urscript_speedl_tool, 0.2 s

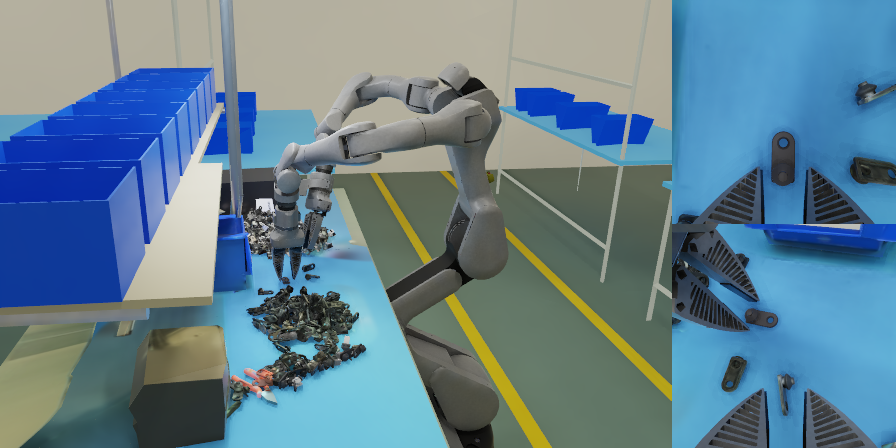R -91 756 1878, -20 90 -38, -50 24 83, 31. L -155 811 1756, -3 99 13, 96 0 27, 35. Camera 841, 0 34 94, 100 0 0

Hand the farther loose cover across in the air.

speedl(in_tool([0.000, 0.000, 0.000, 0.00, 0.00, 0.00]), a=5) # right
rq_move(187) # right
speedl(in_tool([-0.009, -0.040, -0.059, 0.23, 0.16, -0.63]), a=5) # left
rq_move(178) # left
